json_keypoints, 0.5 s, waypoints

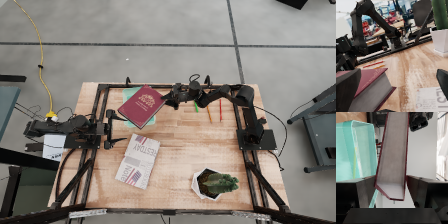R 193 40 141, -16 99 -5, 3 5 100, 44. L -4 217 199, -1 -100 -2, -94 1 -34, 80. Camera -253 10 916, 43 0 -90, 1 -100 0
{"right": {"points": [211.6, -78.3, 146.0, 191.9, 38.5, 108.4, 193.6, 41.7, 172.7]}, "left": {"points": [-3.0, 337.0, 201.3, -50.8, 217.8, 181.5, 43.0, 216.3, 215.6]}}

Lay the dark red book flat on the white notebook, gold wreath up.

{"right": {"points": [183.7, -141.5, 178.6, 167.1, -25.7, 150.2, 168.0, -22.4, 169.9]}, "left": {"points": [-2.8, 337.0, 201.2, -50.6, 217.8, 181.3, 43.2, 216.3, 215.3]}}
